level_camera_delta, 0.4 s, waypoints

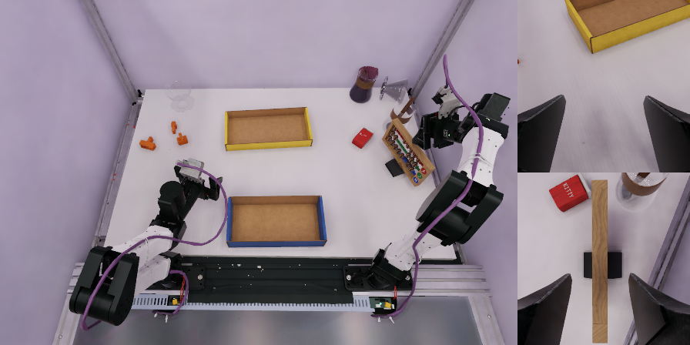R 489 775 560, -27 65 71, 94 2 34, 58. L -180 858 482, 39 14 91, 92 -1 -39, 82. Camera 966, -2 87 49, 100 2 0

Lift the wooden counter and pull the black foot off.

R498525501500500500501 L502496500502501500499
